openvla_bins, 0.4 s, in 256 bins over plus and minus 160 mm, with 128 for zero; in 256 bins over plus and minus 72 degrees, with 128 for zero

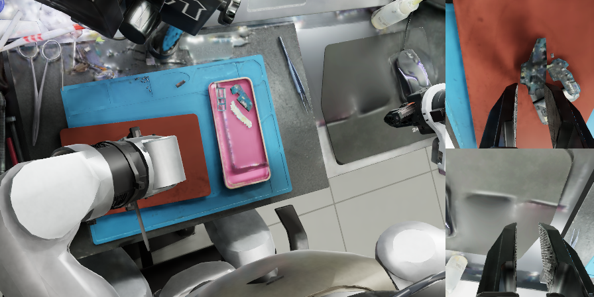R 274 -51 749, -32 6 94, -86 41 -32, 17. L -143 29 671, -32 6 94, -22 -98 -1, 21. Camera 702, 33 -6 -94

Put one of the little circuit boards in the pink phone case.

128 128 128 128 128 128 49 134 126 110 128 128 128 0
